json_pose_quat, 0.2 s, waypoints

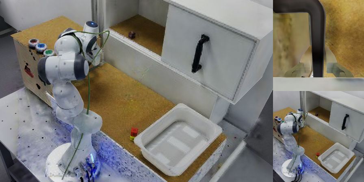R 329 355 123, 0 25 -97, 2 -97 -25, 25. Camera -625 -895 1266, 58 49 -65, 68 -73 6
{"arm": {"position": [0.329, 0.355, 0.123], "rotation": [0.127, -0.992, -0.008, 0.001], "gripper": 0.025}}

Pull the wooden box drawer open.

{"arm": {"position": [0.327, 0.318, 0.122], "rotation": [0.128, -0.992, -0.010, 0.002], "gripper": 0.000}}
